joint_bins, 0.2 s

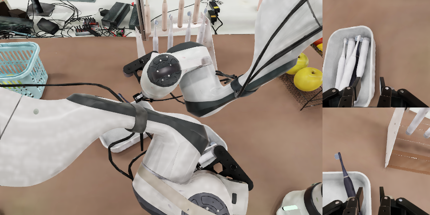R joints 18 16 37 -126 -70 148 80, 395 -39 176, 54 13 -83, 48 -86 18, 31. L joints -86 39 -4 -92 44 136 -63, 94 -209 132, 45 -22 -87, -77 -58 -26, 39. Camera -111 -69 769, 59 -1 -80, -2 -100 0

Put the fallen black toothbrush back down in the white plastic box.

119 129 135 125 148 136 99 89 128 128 128 128 128 128 128 112
